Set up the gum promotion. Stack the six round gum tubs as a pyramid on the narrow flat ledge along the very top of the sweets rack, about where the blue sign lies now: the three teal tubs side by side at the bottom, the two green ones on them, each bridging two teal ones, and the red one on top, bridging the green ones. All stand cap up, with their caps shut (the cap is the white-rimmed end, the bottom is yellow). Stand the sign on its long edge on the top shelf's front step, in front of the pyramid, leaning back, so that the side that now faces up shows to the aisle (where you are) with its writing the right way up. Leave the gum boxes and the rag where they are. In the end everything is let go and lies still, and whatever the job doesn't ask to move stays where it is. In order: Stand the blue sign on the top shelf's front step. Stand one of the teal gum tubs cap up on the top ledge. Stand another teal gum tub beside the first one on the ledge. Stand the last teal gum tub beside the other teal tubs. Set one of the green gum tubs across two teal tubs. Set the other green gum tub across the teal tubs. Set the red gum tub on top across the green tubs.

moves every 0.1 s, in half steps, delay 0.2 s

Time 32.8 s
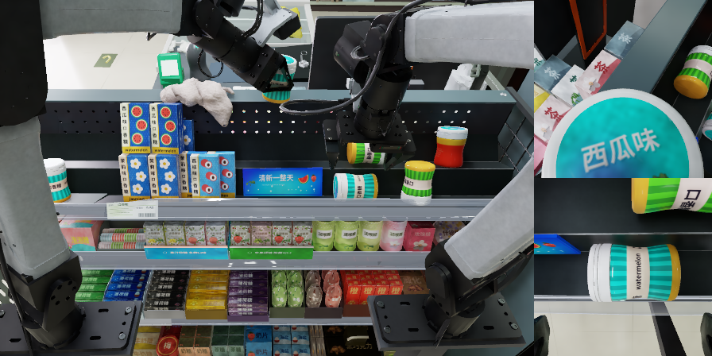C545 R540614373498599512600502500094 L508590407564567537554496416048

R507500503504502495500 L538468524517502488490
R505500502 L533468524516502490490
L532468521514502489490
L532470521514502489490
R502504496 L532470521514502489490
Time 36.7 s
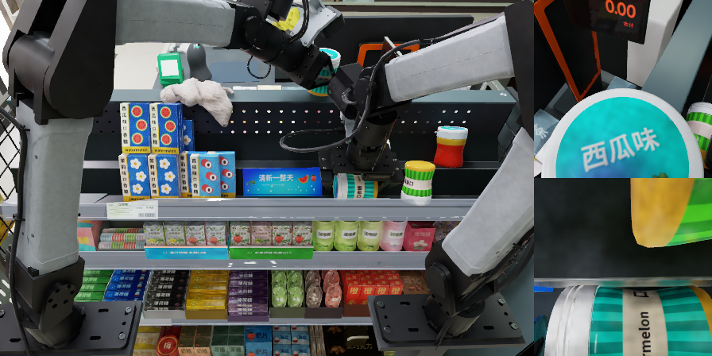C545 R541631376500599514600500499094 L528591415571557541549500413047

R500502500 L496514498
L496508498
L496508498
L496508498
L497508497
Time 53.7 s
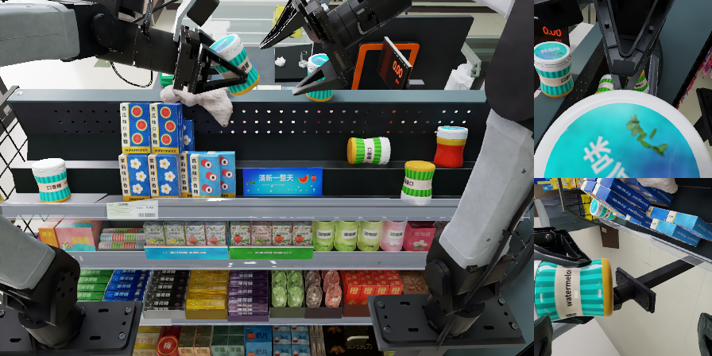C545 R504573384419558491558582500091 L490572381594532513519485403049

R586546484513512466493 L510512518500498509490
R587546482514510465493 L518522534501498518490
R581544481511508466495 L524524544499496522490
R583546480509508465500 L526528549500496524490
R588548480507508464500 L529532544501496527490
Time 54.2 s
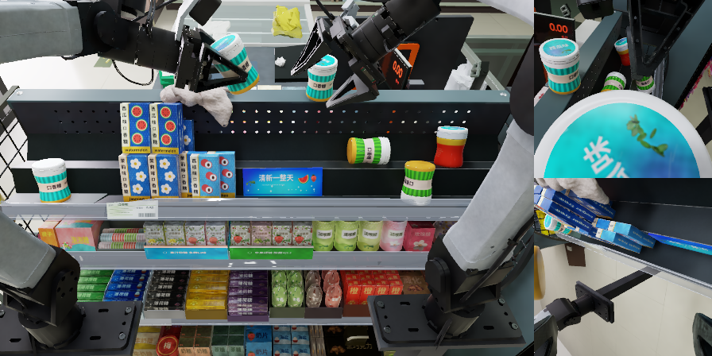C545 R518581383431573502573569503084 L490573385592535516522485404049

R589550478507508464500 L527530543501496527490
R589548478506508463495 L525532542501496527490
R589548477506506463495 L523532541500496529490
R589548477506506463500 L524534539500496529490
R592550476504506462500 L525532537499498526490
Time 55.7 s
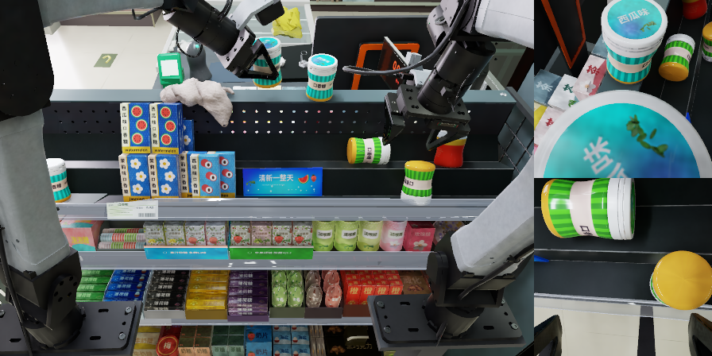C545 R561605378486598515599514501079 L501585407571566523534496406049

R535518481498502486500 L512518508499504513490
R531514481497504488500 L513518506500504511490
R526514481498504490500 L512516503498504510490
R524514480497504492500 L513516501499504508490
R522514479497504492500 L514516504499504508490
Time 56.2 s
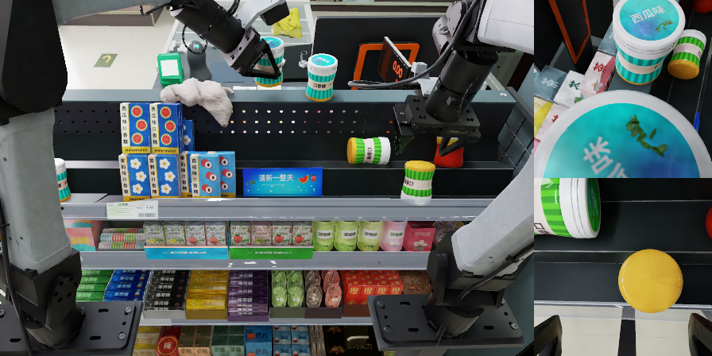C545 R567609378495599514600505500079 L502586410568569524536498407049

R522512479497504492500 L512516503499504508490
R515508481496502494500 L513514501499504508490
R513506482497502497500 L512512499499504506490
R508506482 L511510496499504506490
R506506481 L510510498498504504490
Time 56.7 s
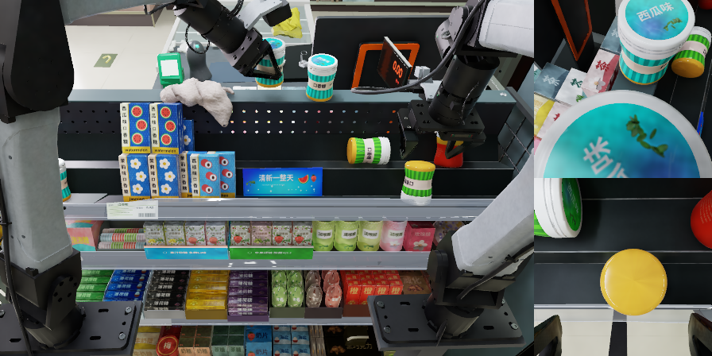C545 R570610377499599514600501500079 L503587411567571524536498407049

R505506480 L510510498498504504490
R505506480 L508510497
R506502483 L505508498
R503500488
R501500492
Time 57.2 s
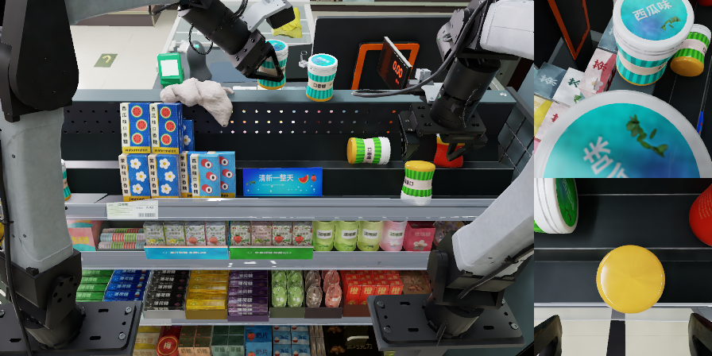C545 R570611376499599514600501500079 L504588410566572523535498406049

R500502496
R500502496
hold
hold
hold
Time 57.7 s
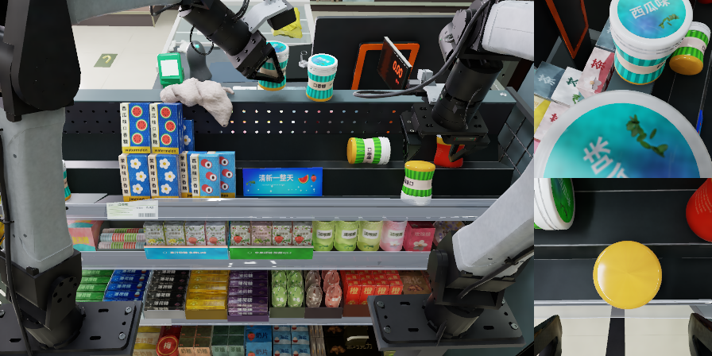C545 R571611375500599514600500500079 L504588410565572523534498406049

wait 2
L518506508503500499490
L533512515
L536514516503500497490
L536516516506500496490
L528510515506498496490
L526508516507496494490
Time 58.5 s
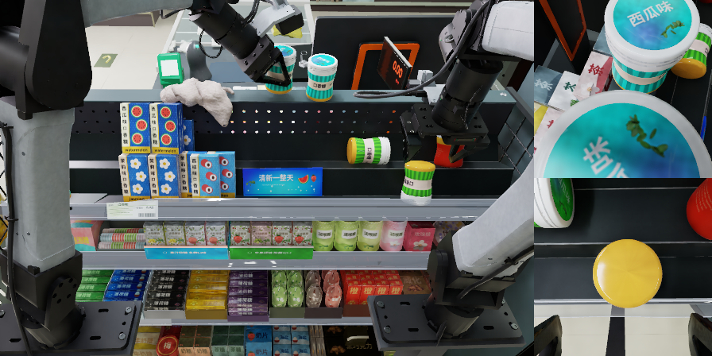C545 R571611375500599513600500500079 L508591411565573522533499405049

L520506513504496495490
L516510509
L510516507
L508518506
L507524503
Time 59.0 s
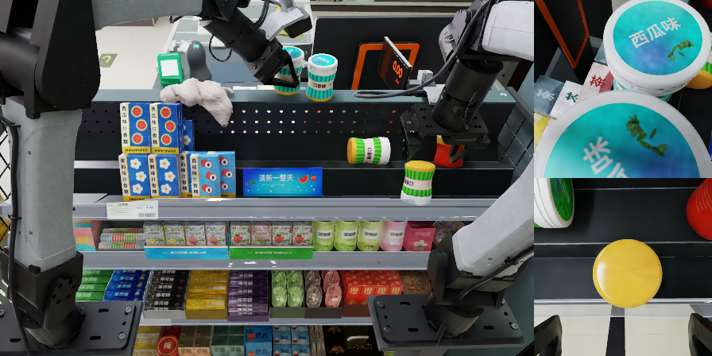C545 R571611375500599513600500500079 L512592413566571524533502406049

L507532499
L505534498
L503528497
L503520499
L501516498
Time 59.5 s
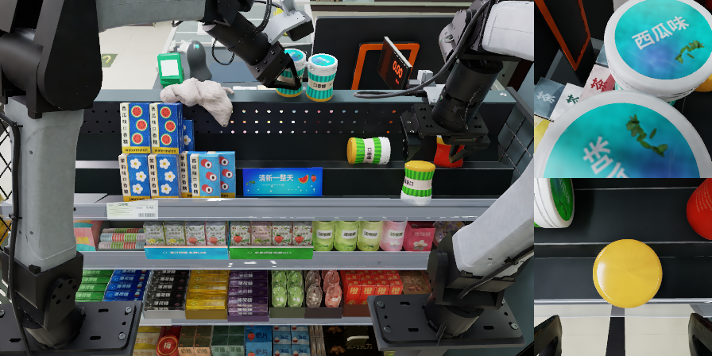C545 R571611375500599513600500500079 L513594414567570525533502406049

L501514498
L501516498
L501512498
L501506498
hold
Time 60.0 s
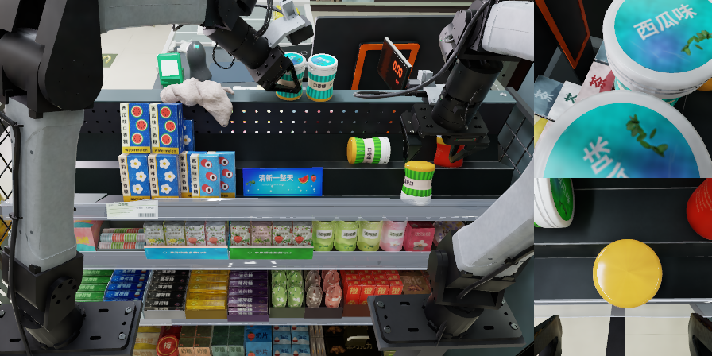C545 R571611375500599513600500500079 L513596414567570525534501406049

hold
hold
hold
L499500497499500502517
L499500497499500502517
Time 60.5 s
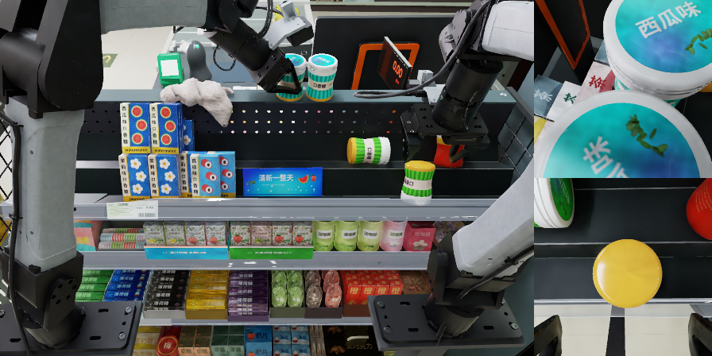C545 R571611375500599513600500500079 L513596414567570525534501406049

L499500497499500502512
hold
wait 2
L483482494
L468462488
L453444483
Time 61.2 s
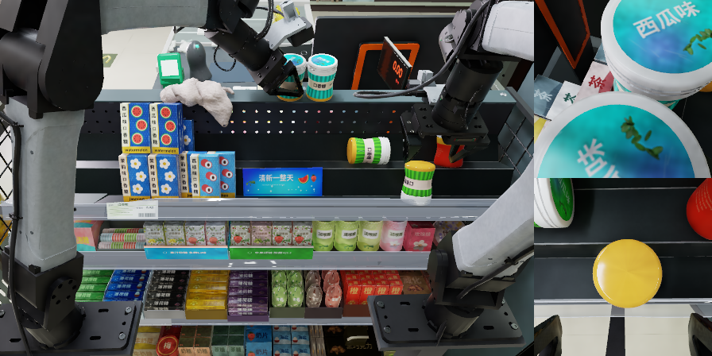C545 R571611375500599513600500500079 L513596413566570525534501406064

L445424480
L426418484503494497500
L415428484503490499500
L416446482500488500500
L411468478497486503500
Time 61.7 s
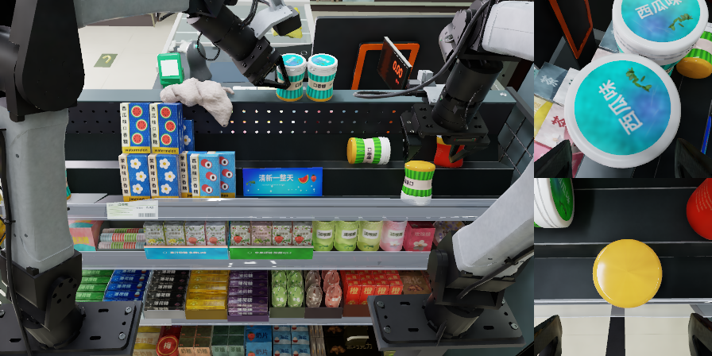C545 R571611375500599513600500500079 L505589411564572526537501407064

L409482479496484505500
L404486479496482505500
L430486486498486504500
L428484485498484504500
L424488483498482505500
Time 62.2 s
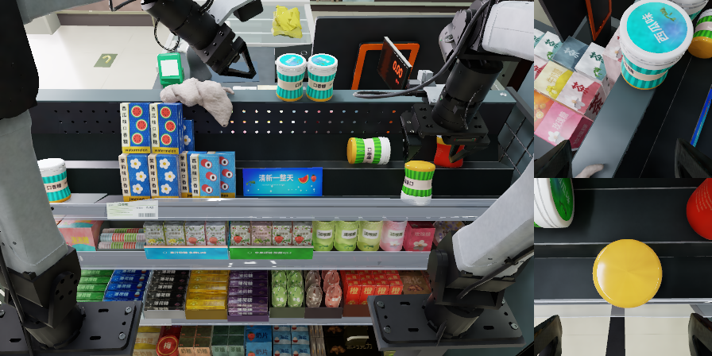C545 R571611375500599513600500500079 L488584409560574532548499412064

L406492480497476507500
L426488484498480505500
L428490481498480504505
L424494479498480504505
L406500475495476506500
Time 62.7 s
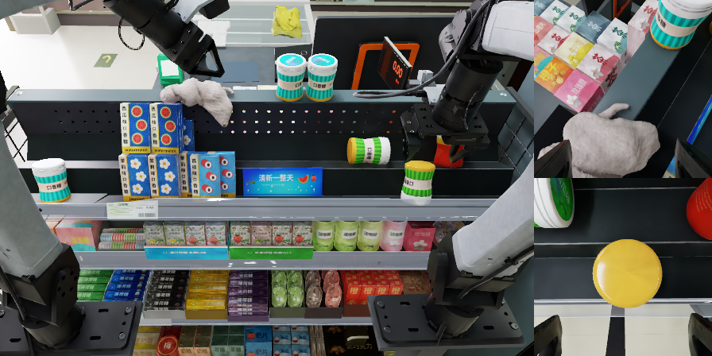C545 R571611375500599513600500500079 L474583407553576538558500418065

L429494483496482505500
L433496479496482505500
L427504472496480505500
L410508466493474506500
L431500473497480503500
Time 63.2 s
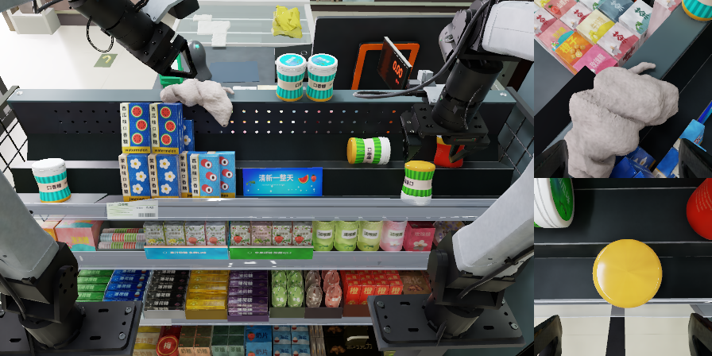C545 R571611375500599513600500500079 L461583404546578542567500426069

L435502473497480503506
L431510469496480505506
L413516463493474506500
L434508470496480505500
L438508468496482505500
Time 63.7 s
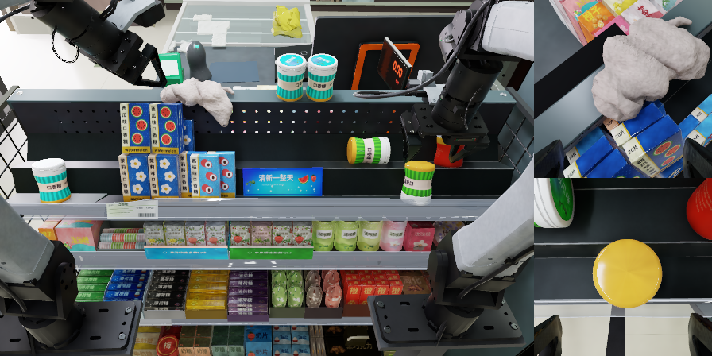C545 R571611375500599513600500500079 L446585400538581545578499437074

L434514466496480505500
L418522459493476506500
L439514466496482505500
L443516466496484505500
L441522460494482504500
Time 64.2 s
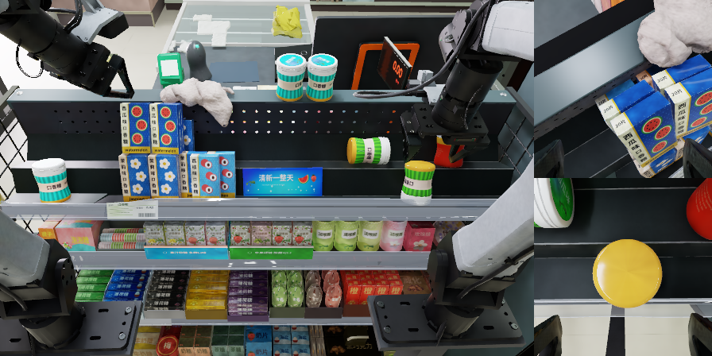C545 R571611375500599513600500500079 L432588394528583548587499450074

L425530453491476505500
L447520463493482506500
L451522463495482506500
L446528458495480506500
L433538450493474506500
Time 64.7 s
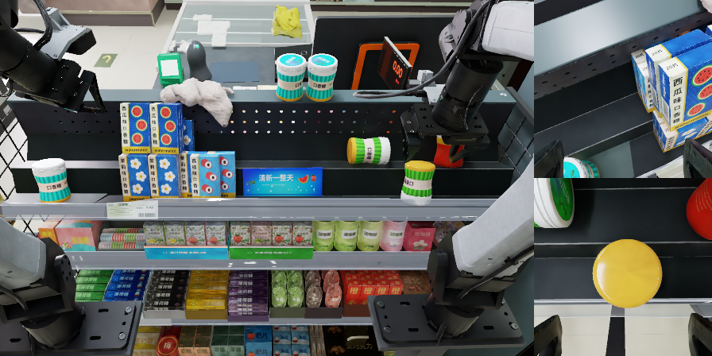C545 R571611375500599513600500500079 L420592388520586548593499463074

L427542452493470506500
L432542456495472506500
L439542460495476506500
L457524474499484506500
L465520480499486506500
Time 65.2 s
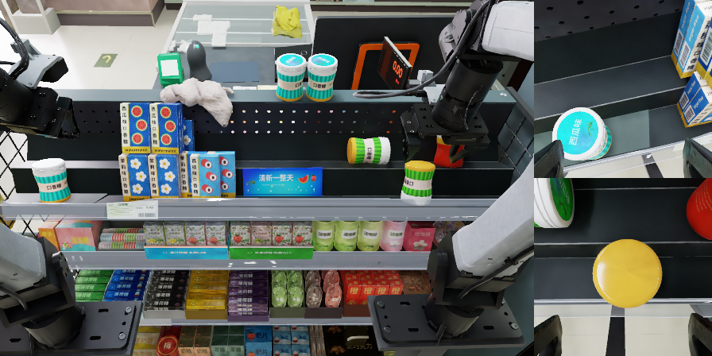C545 R571611375500599513600500500079 L408601378510589544598498482074

L471520482501488507500
L471524481500488504500
L473522481500488504500
L475516487500490504500
L481512489502490505500
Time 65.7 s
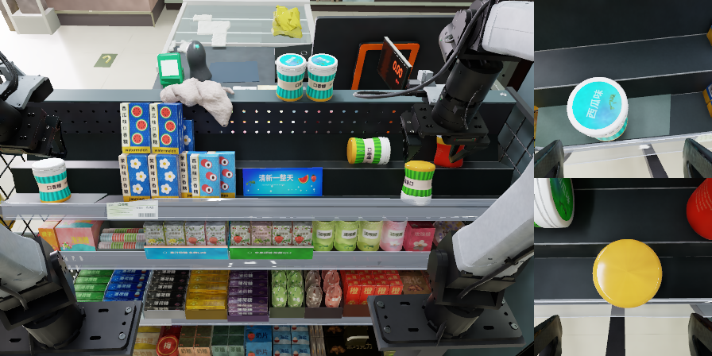C545 R571611375500599513600500500079 L403607374504591542600499491074

L483510490500492504500
L483510488501492503500
L481508489501490503500
L483512488501490503500
L489506491501494503500
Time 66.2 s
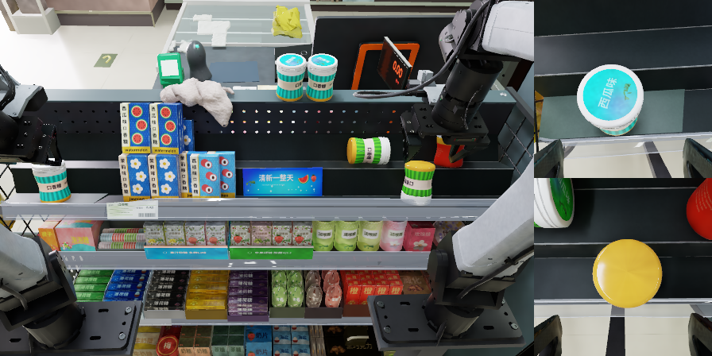C545 R571611375500599513600500500079 L400610372501591541600501496074

L492502494
L493498497
L493498497
L493498497
L494498495
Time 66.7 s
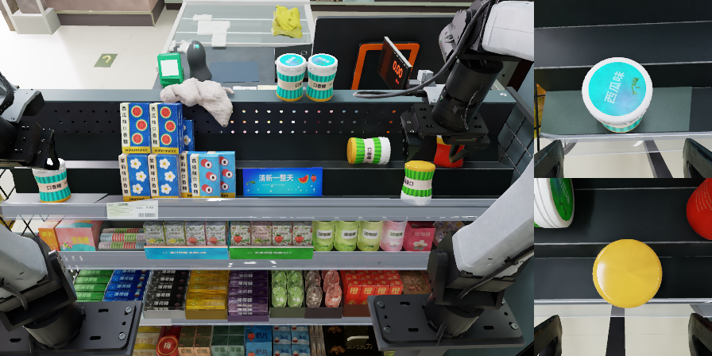C545 R571611375500599513600500500079 L399611371500592540600501497074

L497498497
hold
hold
hold
hold
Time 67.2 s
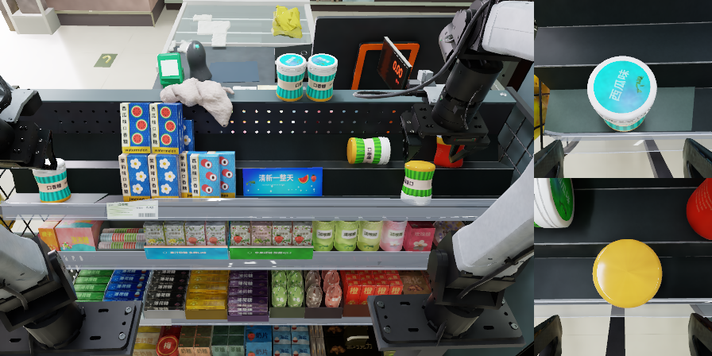C545 R571611375500599513600500500079 L398611371499591541600502499074

L498524510499498497500
L497548521
L498546519
L497546525
L497536531
L499540532
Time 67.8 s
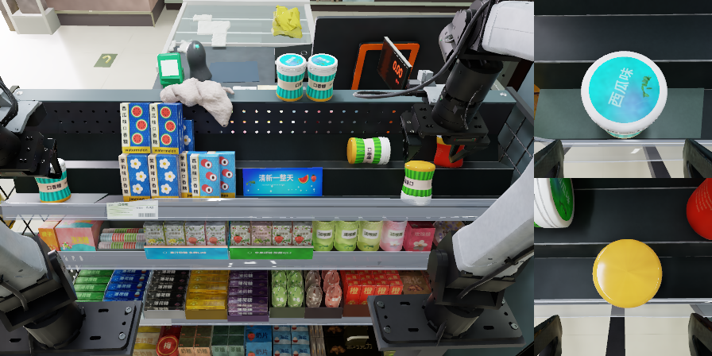C545 R571611375500599513600500500079 L397617371500592539600500500074

L500530524
L499524522
L499520522
L503524519
L504524515
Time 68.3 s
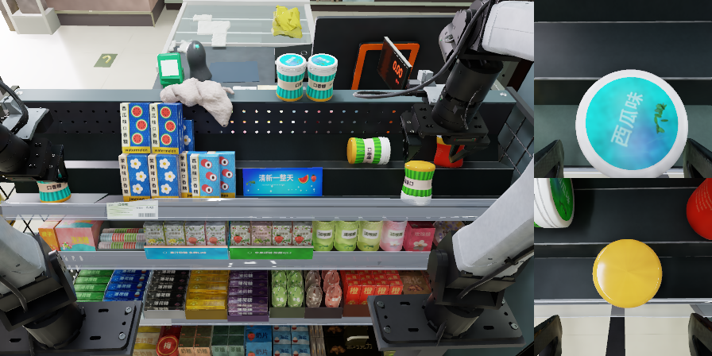C545 R571611375500599513600500500079 L397623375499591541600501501074

L502522514
L502520514
L503522512
L506518511
L505514509
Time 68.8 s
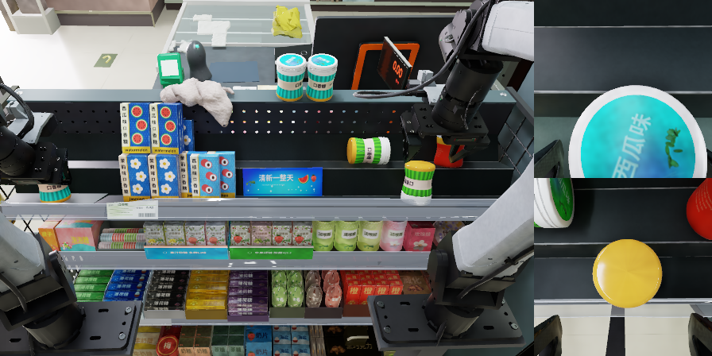C545 R571611375500599513600500500079 L396627377498591541600501501074

L506508507
L505506504
L505508502
L507508503
L505506502
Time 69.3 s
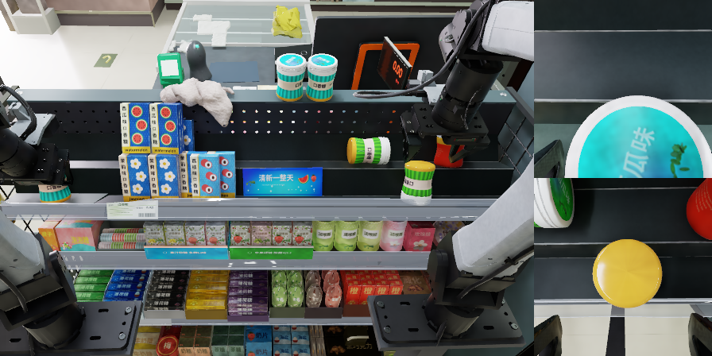C545 R571611375500599513600500500079 L396628378498591542600502501074

L504502502
hold
hold
L500500500500500500493
L500500500500500500493
L500500500500500500486
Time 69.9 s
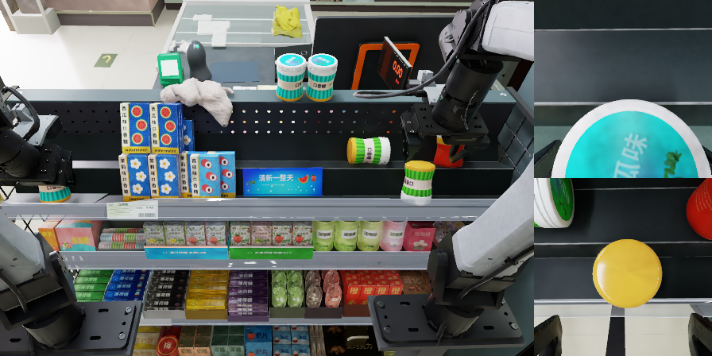C545 R571611375500599513600500500079 L397629378499591541600501500073

L500500500500500500486
L500500500500500500486
L500500500500500500486
L500500500500500500486
L500500500500500500486
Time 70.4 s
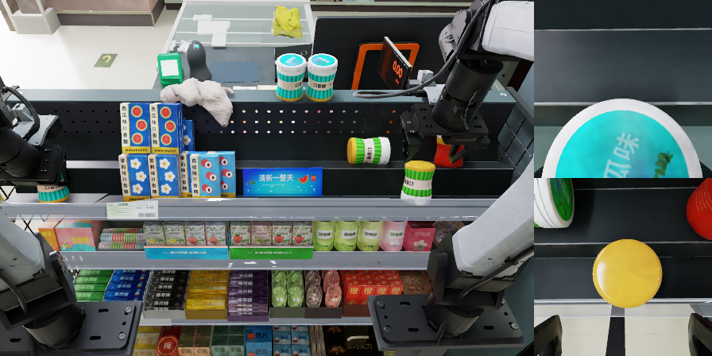C545 R571611375500599513600500500079 L397629378499591541600501500052

L500500500500500500493
L500500500500500500493
L499480506509500500493
L499460513518500499490
L504440515524502500490
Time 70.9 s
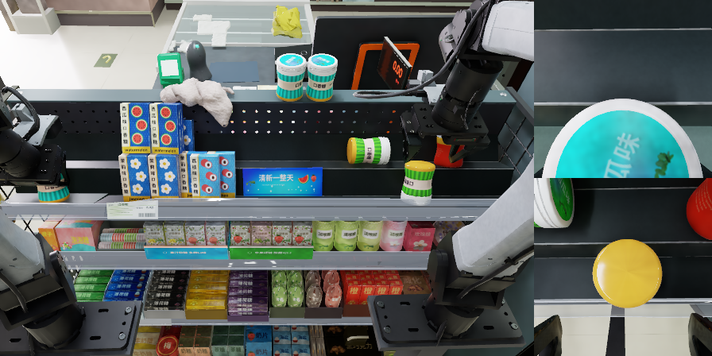C545 R571611375500599513600500500079 L397629378499591541600501500051

L510424518529504498490
L526414510524512495490
L541410501516518494490
L558398498513524495490
L571388499512528497490
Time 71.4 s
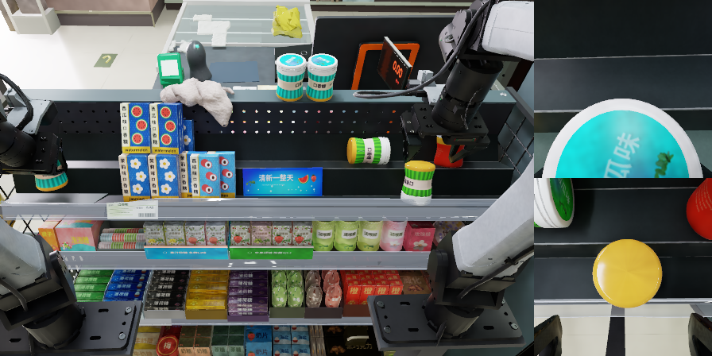C545 R571611375500599513600500500079 L399620380499586550600502499051

L592384500511538494490
L604386498510542493490
L613394503508544493490
L617400504508544493490
L607418506506540492490
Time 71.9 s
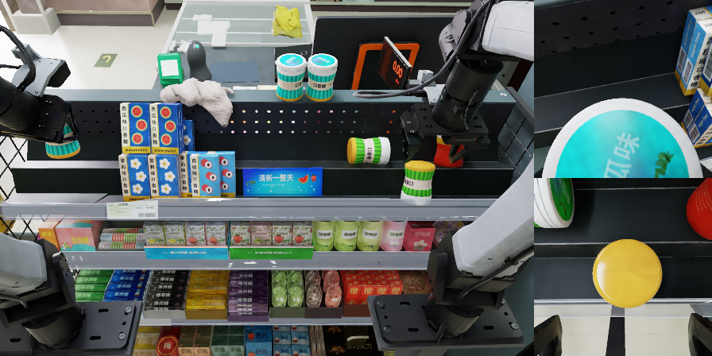C545 R571611375500599513600500500079 L413600381510583555598502480051

L593430509506534492490
L581444510504528491490
L580450516504526491490
L583448520507528490490
L583446524509528491490
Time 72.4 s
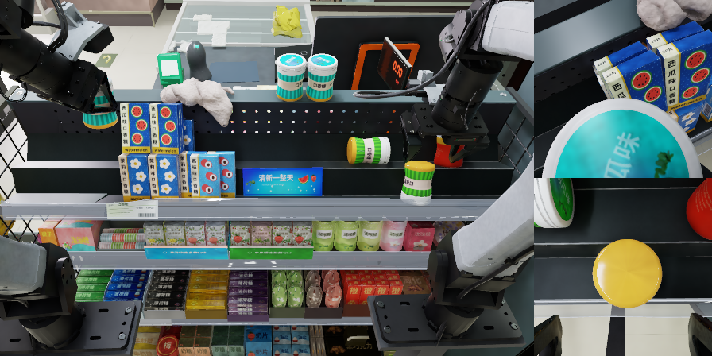C545 R571611375500599513600500500079 L431588384524581553590501457051

L584450527510528492490
L587454530510528492490
L588458533511528490490
L566460530511520490490
L566460534514520489490
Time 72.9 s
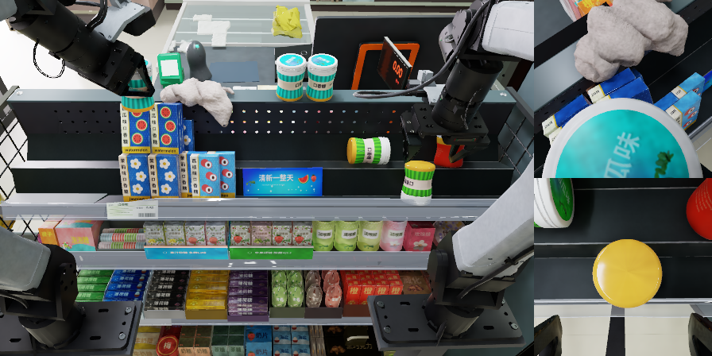C545 R571611375500599513600500500079 L449583388537580547579499439051

L573460537514524489490
L591460545515530487490
L573464537514524489490
L570468538514524489490
L572468539517524488490
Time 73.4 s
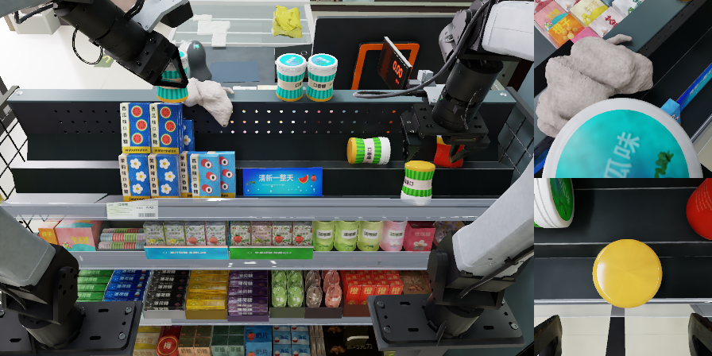C545 R571611375500599513600500500079 L463582394545579541570497429051

L581470545517526488490
L569472537516524490490
L557470534516520490490
L548468530516518490490
L546470529516518490490
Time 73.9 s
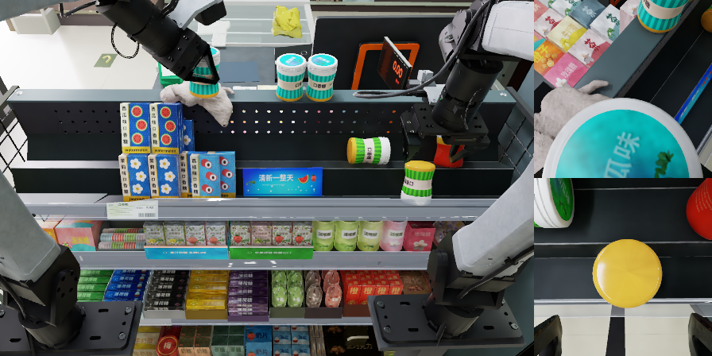C545 R571611375500599513600500500079 L474583400551578536561496421051

L541472525514518489490
L537472521513516491490
L533470519513514491490
L533468519513514491490
L533470519513514491490
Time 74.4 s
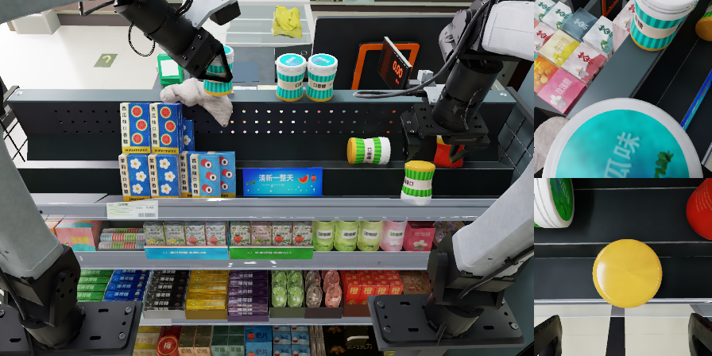C545 R571611375500599513600500500079 L480584403554577534557497418051

L531472518511514490490
L528472515511512490490
L523470512511510490490
L519468511513510491490
L517466510512508492490
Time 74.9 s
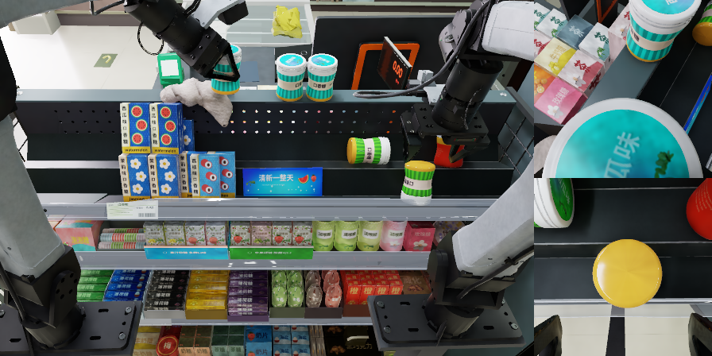C545 R571611375500599513600500500079 L483585405556576533554496416051

L516468509512508492490
L516468507510508492490
L514468508510508492490
L512472508510506493490
L508482506507504494490
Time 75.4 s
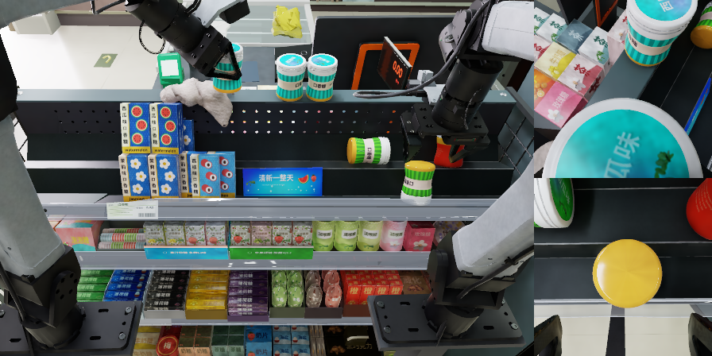C545 R571611375500599513600500500079 L484584406557575533553497415051

L504492502
hold
hold
hold
hold
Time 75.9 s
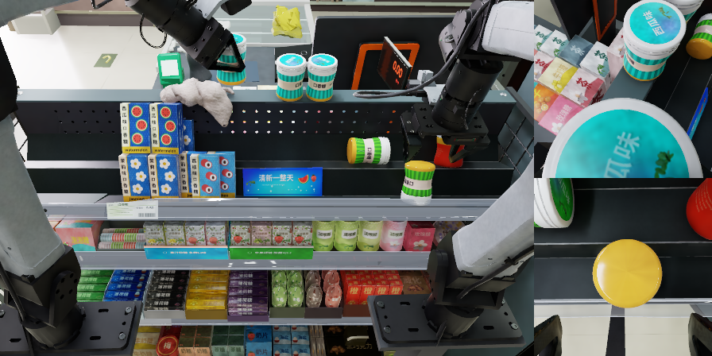C545 R571611375500599513600500500079 L485581407561572534550499414051

R503524503498502499500 L516514509
R507546508 L534526522502500501490
R507570508 L550540531
R507578510 L551546538502498501490
R503558512 L533530534503494499490
R503548517 L520516533505492498490
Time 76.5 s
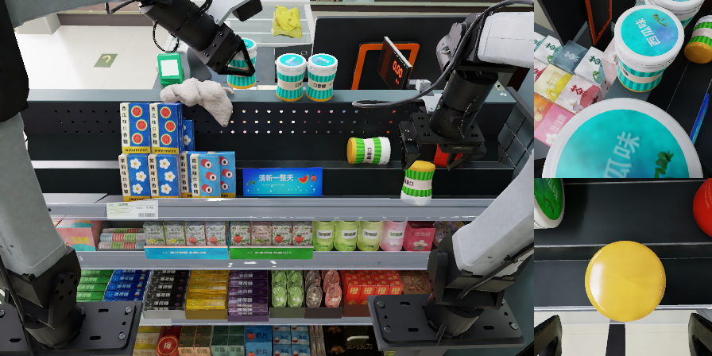C545 R571617375500599511600501499079 L491585408562572532547499412051

R503542517 L516510529507492499490
R501546512 L515516524504492500490
R501544507 L515522520501492503490
R502530505 L508522517498492504490
R501520503 L502522514498492504490
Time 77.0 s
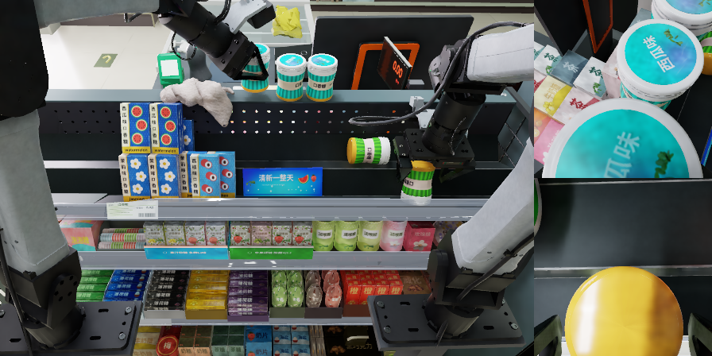C545 R571625377500599512600500499079 L496588412563569534547500412051

R501514503 L501522512501492503490
R501514498 L501520512501492503490
R500514496 L501528507498492504490
R501514494 L498538504496494505490
R501512494 L497542503496494505490
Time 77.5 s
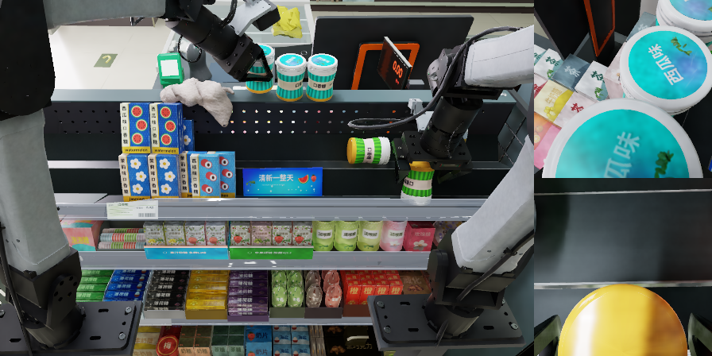C545 R572627378500599514600500499079 L498589414564568536548502412051

R500508496 L495540502493494506490
L495534502496494505490
L497528503496494505490
L495524502496494505490
L495524502496494505490
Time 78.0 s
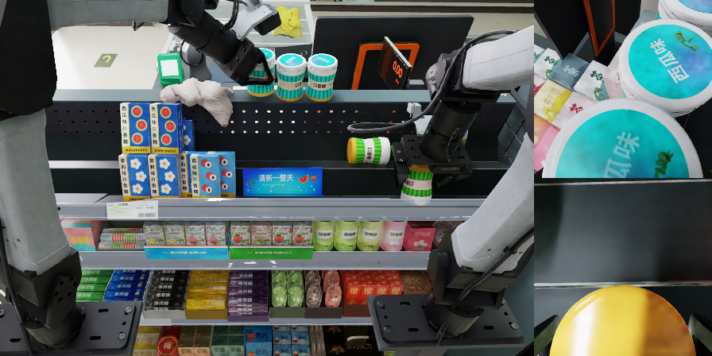C545 R572628377500599512600500499079 L498591414564568536548502412051

L495524502496494505490
L496524500496494505490
L496520500496496505490
L497510501
hold
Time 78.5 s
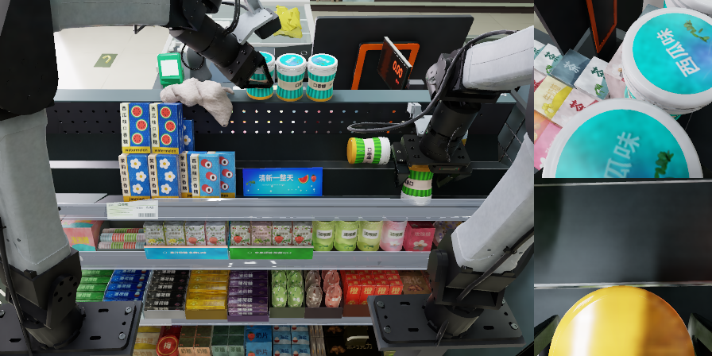C545 R572628377500599512600500499079 L498593414562570536549501413051

hold
hold
R500500500498500499493 L498502499499498502515
R500500500498500499493 L498500499500498500515
R500500500498500499486 L498500499498500499511
R501496503500500500486
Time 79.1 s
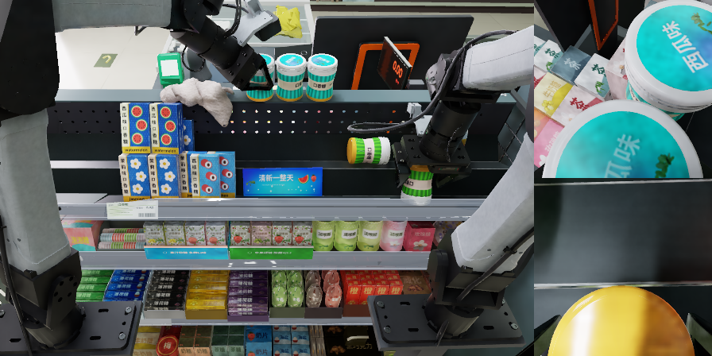C545 R572629377500599512600500498074 L498594414561570537550501413059

R501496503500500500486
R500496504500500500486
R500496504502500501486
R500496504502500501486
R500496504502500501493 L502500496
